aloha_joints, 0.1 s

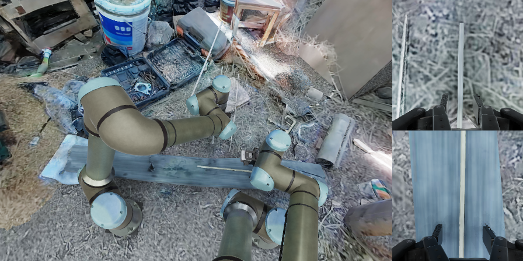R joints 68 -128 149 -111 -88 69, 236 -243 92, 0 5 -100, 100 1 0, 59. L joints 40 -64 100 -127 -90 -46, 492 -70 52, 0 0 -100, 6 100 0, 37. Camera -93 -7 1045, 47 3 -88, 8 -100 1
[0.698, -1.114, 1.741, -2.212, -1.577, -0.795, 0.42, 1.190, -2.228, 2.607, -1.933, -1.533, 1.200, 0.67]

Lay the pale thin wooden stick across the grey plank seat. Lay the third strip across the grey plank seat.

[0.699, -1.090, 1.752, -2.246, -1.577, -0.796, 0.42, 1.191, -2.208, 2.630, -1.975, -1.533, 1.200, 0.68]
